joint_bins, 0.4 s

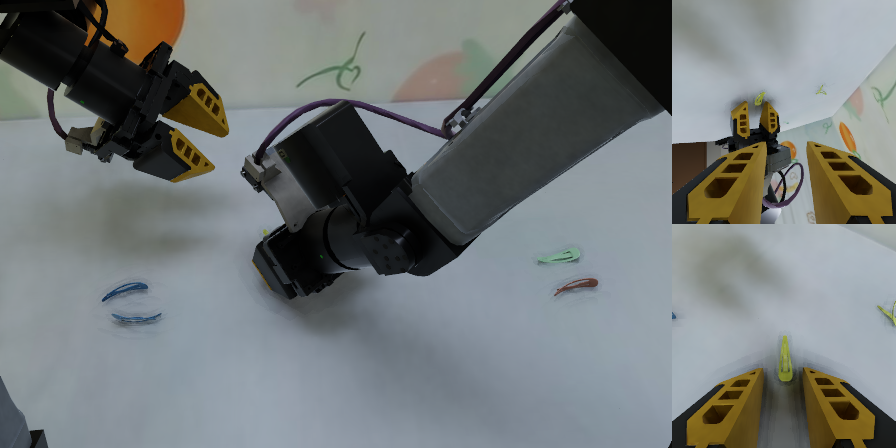R joints 44 106 42 15 3 3, 301 51 13, 51 43 -75, 64 -77 0, 35. L joints 2 117 86 -65 46 -61, 363 123 103, -6 -73 -68, 92 -30 24, 35. Camera -113 36 530, 65 -5 -76, -7 -100 0

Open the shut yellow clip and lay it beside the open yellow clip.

128 128 129 127 128 128 97 128 128 128 128 128 128 98
